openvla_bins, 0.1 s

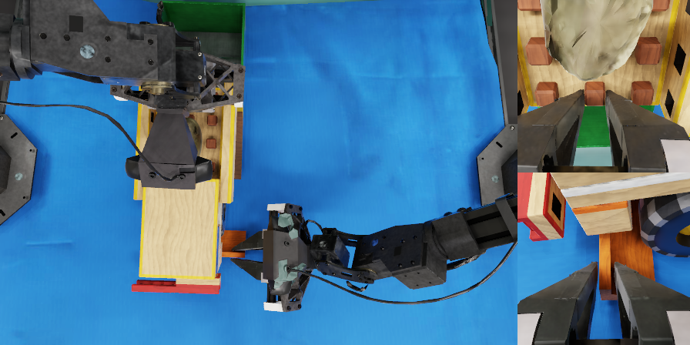R -28 129 632, -84 9 54, 3 -98 21, 8. L -94 -108 547, -5 -4 100, -100 -5 -5, 13. Camera 681, 2 -21 -98

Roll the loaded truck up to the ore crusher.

128 126 130 128 128 128 0 128 128 128 128 128 128 0
